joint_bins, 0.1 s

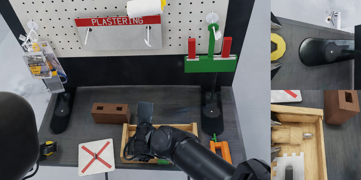R joints -30 -27 60 -79 -94 31 -41, 444 -71 32, 36 23 -90, 2 -97 -24, 41. L joints -26 50 -69 -88 80 9 37, 461 268 22, 64 2 -77, 3 -100 0, 65. Camera 9 -202 883, 63 14 -76, 8 -99 -12

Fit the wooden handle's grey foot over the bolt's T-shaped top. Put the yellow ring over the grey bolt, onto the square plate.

128 128 128 127 129 127 128 45 128 127 128 129 128 128 128 97
